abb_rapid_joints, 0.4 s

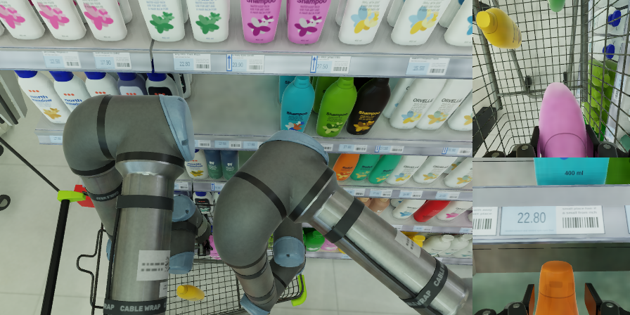R joints -37 -172 -111 89 38 11, 590 -98 -98, 99 -1 -14, -1 -100 0, 53. L joints -89 -164 -123 17 81 -93, 398 137 -358, 1 -17 -99, 100 7 0, 44. Camera 72 1 749, 52 5 -85, 5 -100 -2
T_ROB_R: MoveAbsJ [-37.0,-171.5,-110.6,88.5,37.5,10.7], vmax, fine, tool0;
T_ROB_R: g_MoveTo 52.5;
T_ROB_L: MoveAbsJ [-88.8,-163.7,-123.2,17.2,80.5,-93.1], vmax, fine, tool0;
T_ROB_L: g_MoveTo 44.0;

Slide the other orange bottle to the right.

T_ROB_R: MoveAbsJ [-40.7,-174.0,-102.1,90.0,40.6,4.2], vmax, fine, tool0;
T_ROB_R: g_MoveTo 52.7;
T_ROB_L: MoveAbsJ [-88.7,-157.4,-122.3,7.8,81.1,-102.0], vmax, fine, tool0;
T_ROB_L: g_MoveTo 4.7;
